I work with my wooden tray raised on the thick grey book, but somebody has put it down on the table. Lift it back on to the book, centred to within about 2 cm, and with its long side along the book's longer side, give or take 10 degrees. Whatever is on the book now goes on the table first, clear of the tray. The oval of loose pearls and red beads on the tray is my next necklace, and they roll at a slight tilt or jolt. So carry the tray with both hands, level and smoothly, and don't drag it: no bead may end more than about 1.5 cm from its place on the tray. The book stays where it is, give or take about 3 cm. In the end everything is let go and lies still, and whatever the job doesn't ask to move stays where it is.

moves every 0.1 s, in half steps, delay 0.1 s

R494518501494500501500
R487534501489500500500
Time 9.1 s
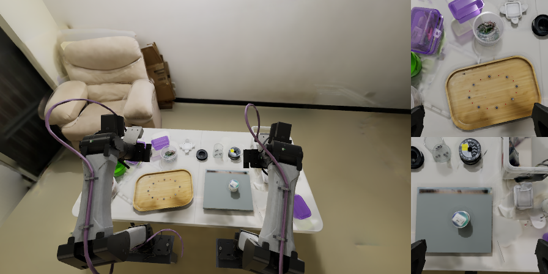C550 R553642337501588547600501496090 L433640343504588548600499494090

R474580500474500500500
R464618503461502502500
R456656504451504502500
R454672505447506499500
R457670506451508498500
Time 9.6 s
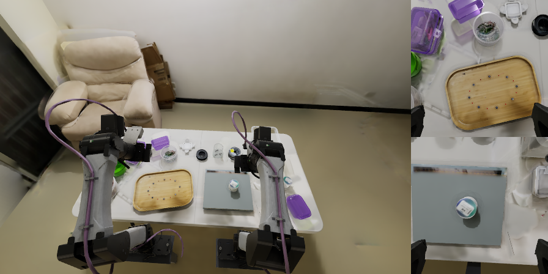C550 R545665337499597522600502500090 L433640343504588548600499494090

R461662506455510498500
R473632508469510498500
R483608505479508498500
R492562501490506498500
R496532502497506497500
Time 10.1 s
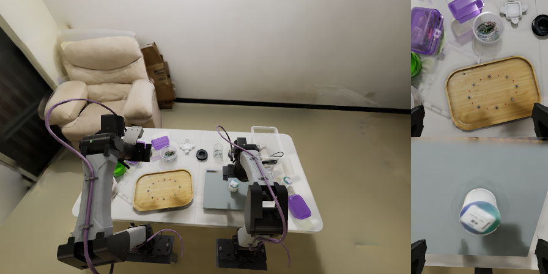C550 R538692338499600500600501497090 L433640343504588548600499494090

R499512498
R500508491
R500508485493502499500
R499508483493500499500
R501508482490500498500
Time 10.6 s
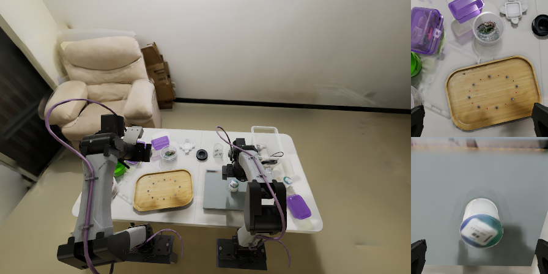C550 R538693340499600503600501496090 L433640343504588548600499494090

R499508483493500499500
R499504487493500499500
R500504489
R501502493
hold
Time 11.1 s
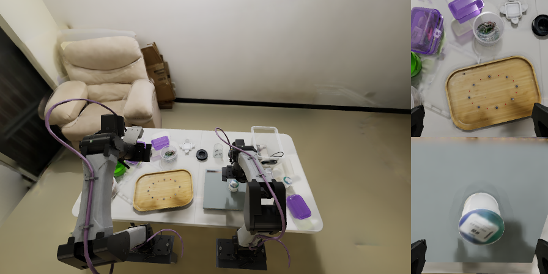C550 R538694338500600500600500496090 L433640343504588548600499494090

hold
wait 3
R500516500
R500532496
R499560494
R500576496
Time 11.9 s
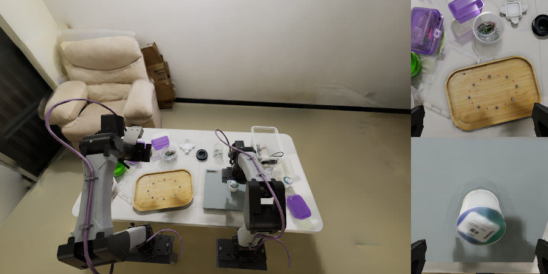C550 R538698335500600497600500496090 L433640343504588548600499494090

R501574506506500499500
R501562517511500500500
R500538526513500501500
R500522526512500501500
R501510522509500500495
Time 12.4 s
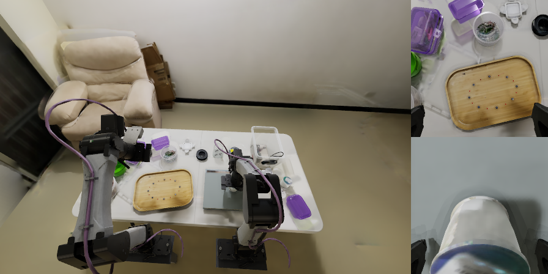C550 R538709334500600497600500496090 L433640343504588548600499494090

R499506513507500501495
R500504509504500500492
R501502506504500500492
R500502504504500500492
R500502504503500501492
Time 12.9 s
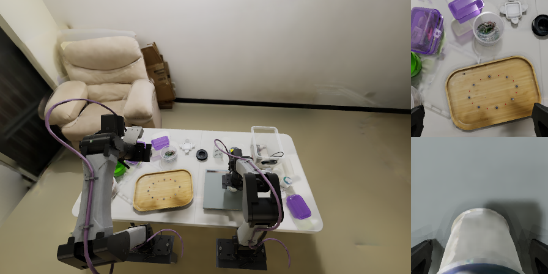C550 R538710336500600498600500496077 L433640343504588548600499494090

R500502504503500501492
R500500504503500501492
R499500503503500501492
R500500500500500500492
R499498498500500500492
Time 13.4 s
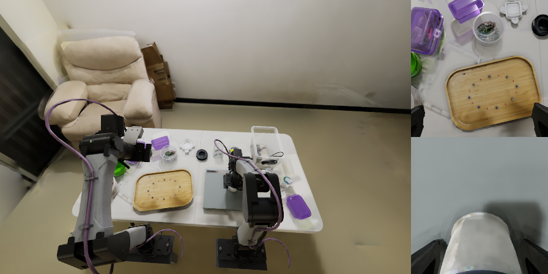C550 R538710336500600499600500496062 L433640343504588548600499494090

R500498500500500500492
R500498500500500500492
R500498500500500500492
R500498500500500500492
R500498500500500500492
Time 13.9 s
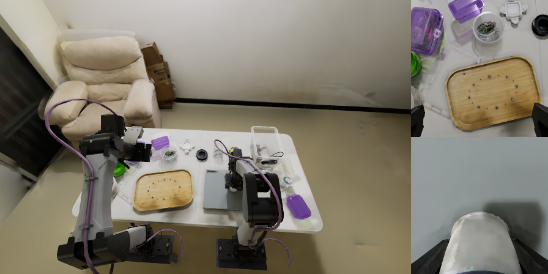C550 R538710336500600499600500496048 L433640343504588548600499494090

R500498500500500500492
R500498500500500500495
R500498500500500500495
R500486500500500500506
R500476500
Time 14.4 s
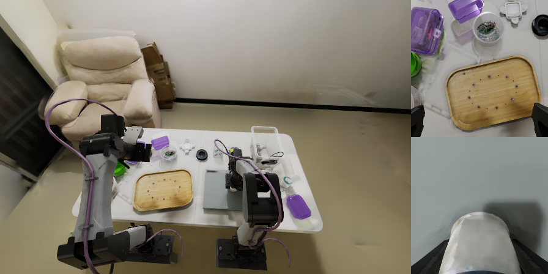C550 R538710336500600499600500496047 L433640343504588548600499494090

R500454500
R500432504
R500428509
R500438504
R500462496
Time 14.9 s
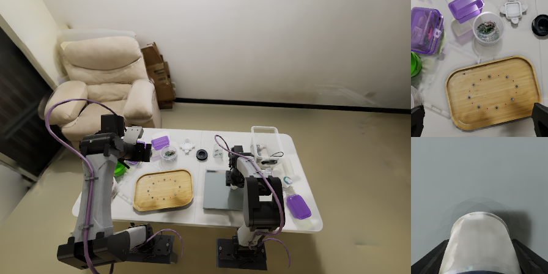C550 R538702337500600500600500496048 L433640343504588548600499494090

R501480493
R500486496
R499486503
R499486507
R499486507
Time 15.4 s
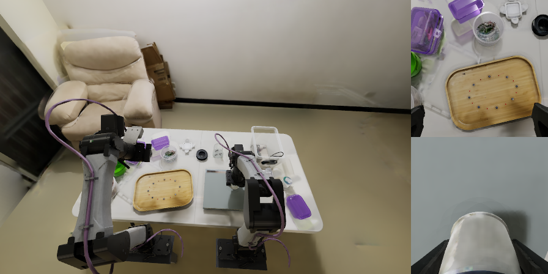C550 R538700335500600497600500496048 L433640343504588548600499494090

R500486509
R501490506
R502496504
hold
hold
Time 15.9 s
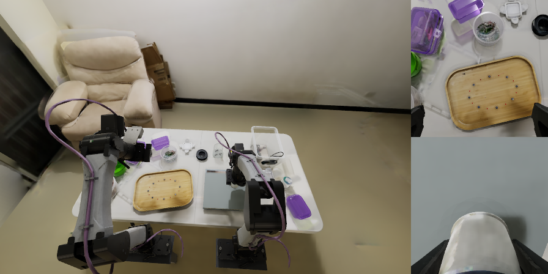C550 R538699336500600500600500496048 L433640343504588548600499494090

hold
R486502493
R472502486
R439502466
R410504445
R381508423
R364508413497508499500
R354510407496514500500
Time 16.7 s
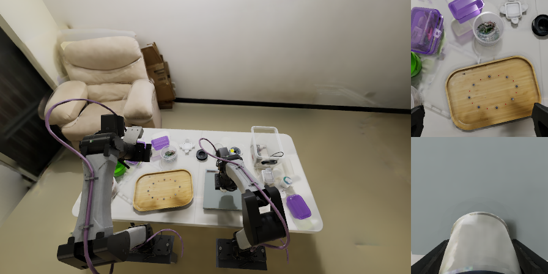C550 R518697327500600501600500503048 L433640343504588548600499494090

R353510403496518500500
R365514411495522498500
R374516418497524497500
R399536439497524497500
R417556456497522497500
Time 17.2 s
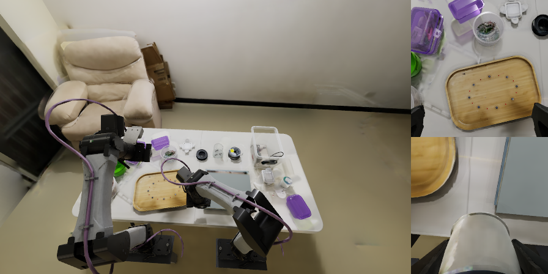C550 R488698308500600500600500505048 L433640343504588548600499494090

R453576477499520498500
R473586494500516500500
R491582500500512500500
R496578502500508500500
R496560502
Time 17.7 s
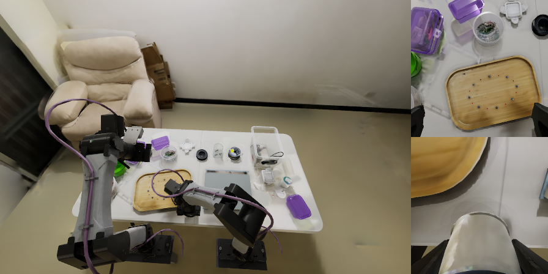C550 R483710305501600499600499497048 L433640343504588548600499494090

R498546501
R500532500
R503526497
R507524495
R510524493497502493500
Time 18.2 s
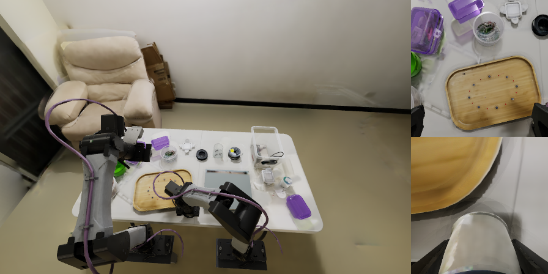C550 R481713306498600501600502496048 L433640343504588548600499494090

R511524491497502493500
R511524491497502493500
R510518493
R507512495
R504504498
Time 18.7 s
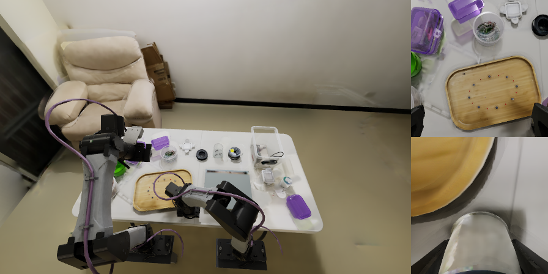C550 R482716305500600499600500495048 L433640343504588548600499494090

hold
hold
R503500501500498500518
R503500501500498500518
R503500501500498500512
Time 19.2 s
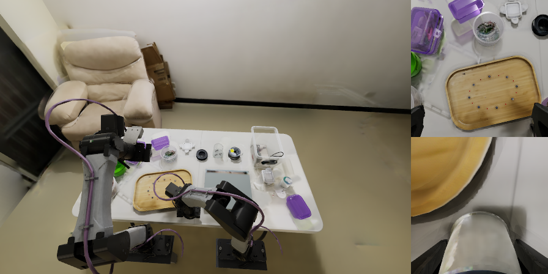C550 R482716305500600499600500495064 L433640343504588548600499494090

hold
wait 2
R500482500 L495502498497498499500
R500464500 L489504496494498501500
R498430501 L472526491485494500487
R495396504 L456548484474490500488
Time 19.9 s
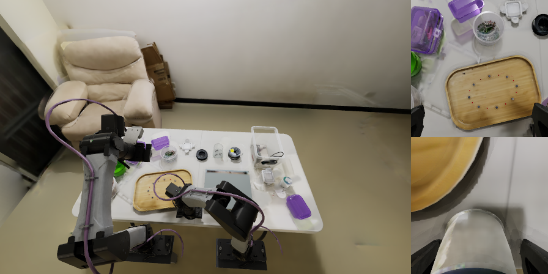C550 R484714304502600498600498496065 L432641343504589546600498495084

R493392525503498503500 L438586477462488499478
R502408539501494502500 L429622468454488499484
R513448575498486496495 L422660462447486499477
R518476606498480495495 L419674466448486501485
R512504628496472495492 L423678475457488501477
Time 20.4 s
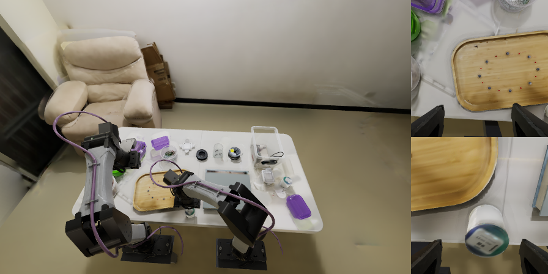C550 R482699316498600501600502498061 L418666337503598518600496509049

R507520635496466495492 L425678483463490505484
R502530608497468497492 L440666492476494506489
R499534581500472500492 L451656498485498506500
R496532541500478500492 L467624504496500506500
R492528521501486502492 L476600510501502508500
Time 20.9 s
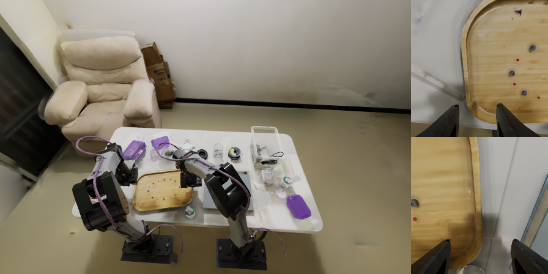C550 R484707337502600498599498511046 L409700333503600497599497515031

R489516514502492504492 L481562513505502507500
R490508511502496505492 L487536510504502505500
R491506508502498504492 L491516504
R493506503501498502492 L494508496
R495506502499498503495 L498508490
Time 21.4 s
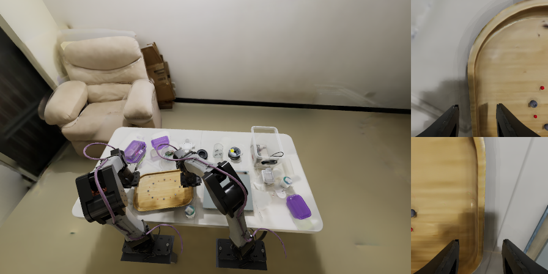C550 R483708338501600500599499514033 L407707336500600501599500515031

R496506502 L500508485493500499500
R498506501 L502508484493500499500
R497504497 L502508484493500499500
R497502497 L503506486495500498500
L502502490
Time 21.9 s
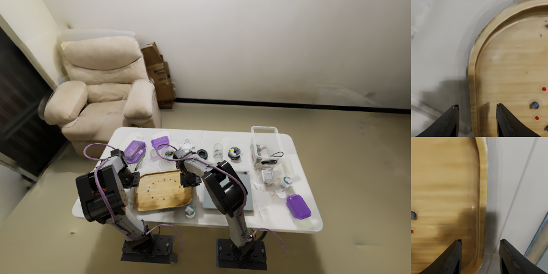C550 R483709339501600500599499515030 L407708336500600501599500515031

L501500493
L503500497
hold
hold
hold
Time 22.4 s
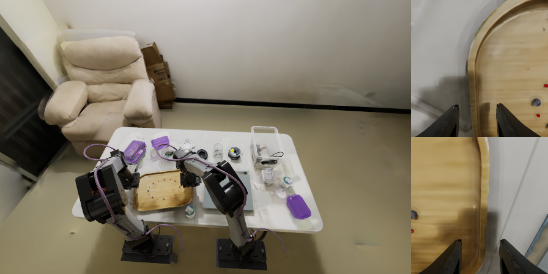C550 R483709338500600500599500515030 L407708335501600499599499515031

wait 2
R499506498 L497506499
R500514496 L497512497
R500524496 L496524495
R501530493 L494532496
R499528498 L493532503
R496524502 L492528508
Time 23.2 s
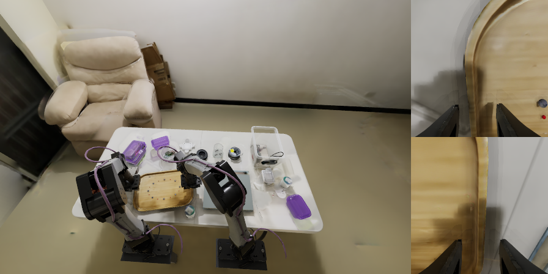C550 R484713337501600498599499515030 L407713332502600497599498515031

R495516504 L492516512506502504500
R495510504 L492510512506502504500
R496504502 L492504512506502504500
L495504509
L496504506
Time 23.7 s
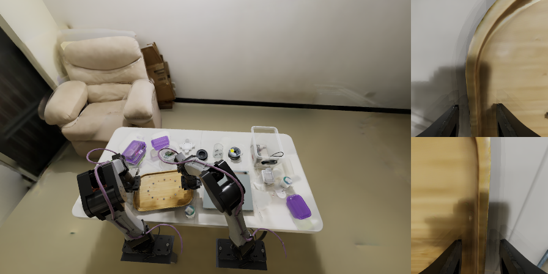C550 R483715338500600499599500515030 L407715333501600498599499514031

L498502505
L496502506
L497500503
hold
hold
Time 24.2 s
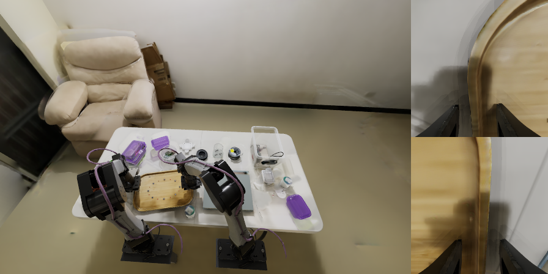C550 R483715338500600499599500515030 L406715334500600499599500514031

hold
R500500500500502500470 L500500500500498500470
R500500500500502500470 L500498500500498500470
R500500500500502500488 L500500500500498500488
R500500500500500500493 L497500499498500501493
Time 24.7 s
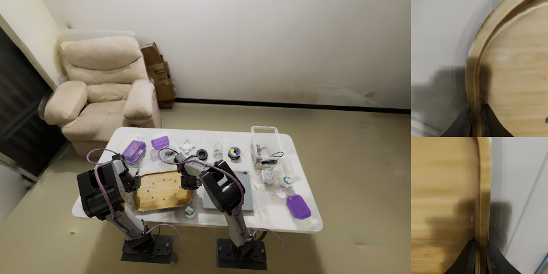C550 R483715338500600499599500514008 L407715334501600500599499514008

R500500500500500500493 L497500499498500501493
R500500500500498500492 L497500499498500501493
R500494500 L498494501
R500488500 L498488501
R500476500 L497474499
R500462500 L498462501
R500450500 L498450501
R502438504 L499440503
R501438508 L501440506
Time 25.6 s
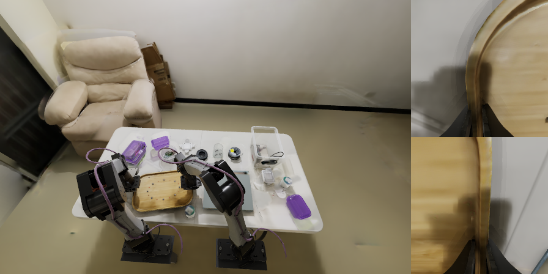C550 R483714336499600496599501514008 L406713333501600496599500514008

R504440509507500497492 L501444508
R505450507507500497492 L503456507
R507460506507498497492 L505466507
R506464508507498497492 L503470507
R504464509508498499492 L502470510507500501493
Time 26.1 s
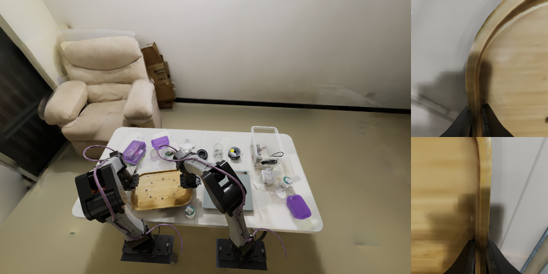C550 R482710336499600495599501514008 L406710333501600496599500514008

R505466511508498499492 L502470510507500501493
R505466511510500498492 L502470510507500501493
R503468512508500499492 L500474511507500501493
R502478510507500497492 L500484511
R502490505 L501496506
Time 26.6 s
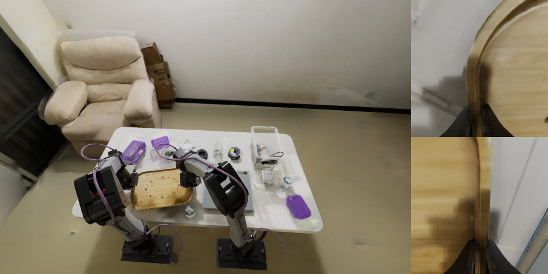C550 R483706337499600498599501514008 L406706333501600499599499515008

hold
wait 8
R501496502 L498498501
R501492502 L498494501
R501484502 L498484501
R501476502 L498474501
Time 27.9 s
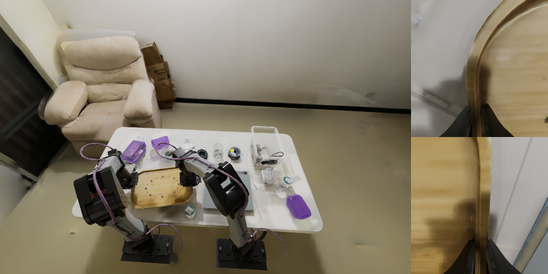C550 R483705337501600499599499514008 L407705334502600499599499515008

R504468500 L500466500
R506464499 L503462501
R520470496 L517466499498502501493
R533476496 L530474500
R557486495496502502492 L553482501496502502493
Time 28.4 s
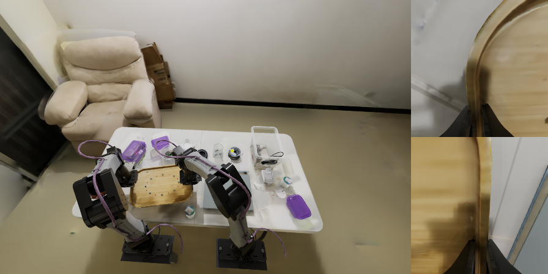C550 R484700338501600500599499514008 L408701335501600500599498514008

R573496492497504503492 L571490502496504502493
R597504488497504503492 L594496500496504502493
R610508487495504504492 L608500496496504502493
R628510488495504504492 L626502497496504502493
R637510488497504503492 L636502501496504502493
